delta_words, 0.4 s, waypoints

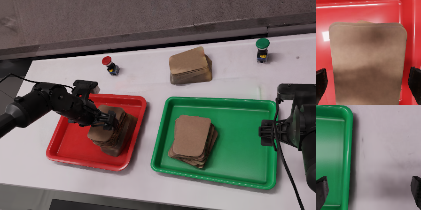R 124 586 232, 7 93 35, 98 0 -19, 99. L -383 620 356, 5 99 16, 95 0 -31, 99. Camera 716, -27 82 51, 95 31 0

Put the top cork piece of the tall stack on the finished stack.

R right 0 tipaway 0 open 1 L down 3 near 1 tipaway 0 open 1
